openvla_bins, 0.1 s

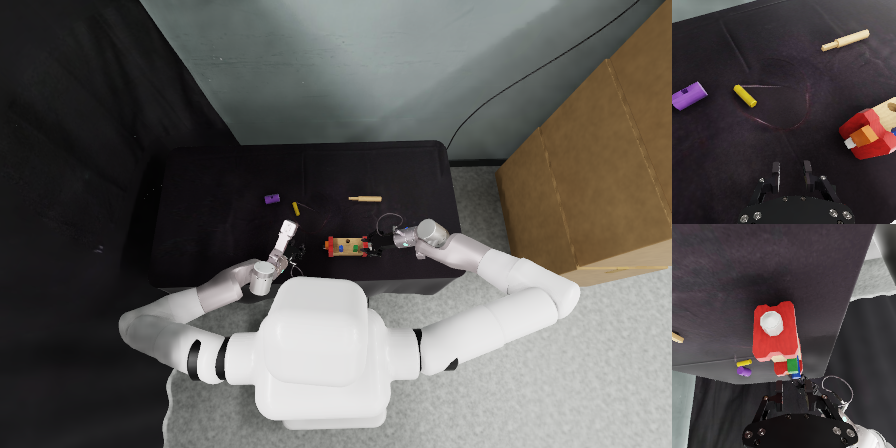R 101 71 1104, -69 18 70, -14 91 -38, 28. L -141 77 1167, 29 -32 90, 92 37 -16, 30. Camera 1189, 1 -35 -94

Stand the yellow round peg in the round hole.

130 128 129 103 133 151 101 127 120 132 126 121 117 112
